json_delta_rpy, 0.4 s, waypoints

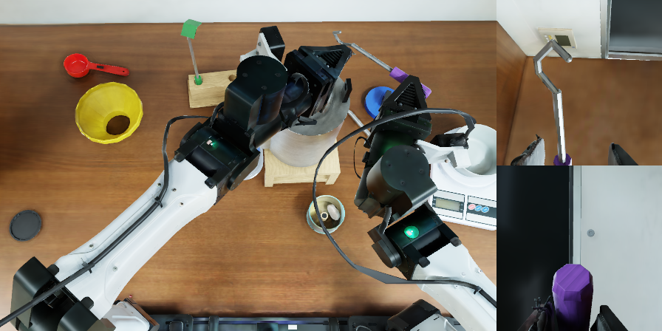R 350 -196 360, 94 -34 1, 1 0 -100, 15. L 382 -90 384, 67 -72 -16, 12 -11 99, 35. Camera 30 33 898, 35 1 -94, 1 -100 -1

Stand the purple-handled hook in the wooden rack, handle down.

{"right": {"position": {"x": 0.9, "y": 6.5, "z": 9.0}, "rotation": {"roll": 0.1, "pitch": -0.5, "yaw": 0.7}, "grip": 0.00}, "left": {"position": {"x": -2.0, "y": 2.4, "z": -8.0}, "rotation": {"roll": 0.4, "pitch": 0.4, "yaw": -0.3}, "grip": 0.36}}
